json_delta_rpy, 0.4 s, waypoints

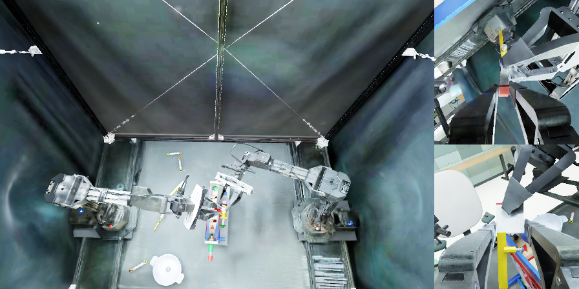R -6 -22 307, -88 48 -5, 47 85 -25, 29. L -24 -6 325, 9 -82 -57, 80 -28 52, 9. Camera -219 19 1244, 45 -2 -89, 1 -100 2

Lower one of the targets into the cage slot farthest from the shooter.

{"right": {"position": {"x": 0.3, "y": 0.8, "z": -0.4}, "rotation": {"roll": -0.2, "pitch": -0.2, "yaw": -0.1}, "grip": 0.63}, "left": {"position": {"x": 1.2, "y": 0.4, "z": -2.7}, "rotation": {"roll": 0.5, "pitch": 0.1, "yaw": -0.2}, "grip": 0.00}}
